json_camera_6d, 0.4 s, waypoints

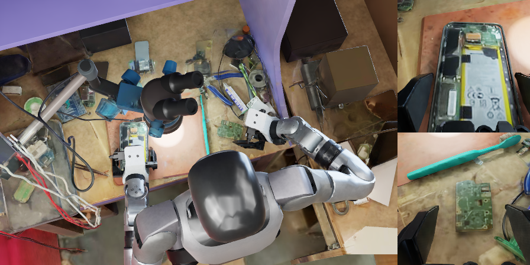R 106 -7 1296, -74 0 68, 25 -93 27, 65. L -170 48 1300, -11 -63 77, 99 -2 12, 80. Camera 1288, 0 -27 -96
{"right": {"position": [0.106, -0.007, 1.296], "rotation": [-0.627, -0.370, -0.685, 0.254, -0.929, 0.270], "gripper": 0.065}, "left": {"position": [-0.170, 0.048, 1.300], "rotation": [0.060, -0.774, -0.631, 0.992, -0.025, 0.124], "gripper": 0.080}}

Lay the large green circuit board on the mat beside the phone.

{"right": {"position": [0.086, -0.006, 1.315], "rotation": [-0.628, -0.371, -0.684, 0.255, -0.929, 0.269], "gripper": 0.065}, "left": {"position": [-0.200, 0.033, 1.276], "rotation": [0.008, -0.713, -0.701, 0.996, -0.057, 0.069], "gripper": 0.081}}
